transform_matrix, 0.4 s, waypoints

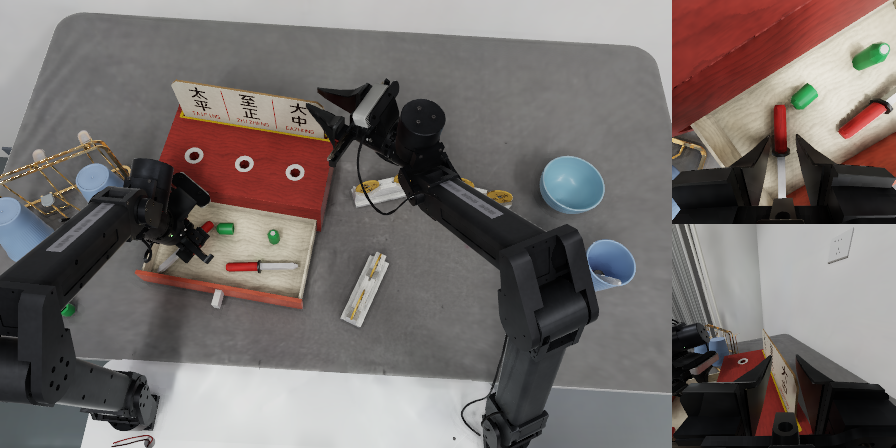R 477 30 238, 48 88 -2, 88 -48 1, 33. L 302 257 32, 20 -16 -97, -60 -80 1, 32. Camera -1 -8 876, 38 0 -92, 5 -100 2
right matrix: 0.004 0.876 0.483 0.477 0.023 -0.483 0.875 0.030 1.000 0.008 -0.022 0.238; gripper: 0.033
left matrix: 0.777 -0.598 0.197 0.302 -0.577 -0.801 -0.160 0.257 0.254 0.010 -0.967 0.032; gripper: 0.032

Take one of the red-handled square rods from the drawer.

right matrix: 0.004 0.875 0.484 0.477 0.023 -0.484 0.875 0.030 1.000 0.008 -0.022 0.238; gripper: 0.034
left matrix: 0.775 -0.597 0.206 0.306 -0.577 -0.802 -0.152 0.256 0.256 -0.001 -0.967 0.025; gripper: 0.000
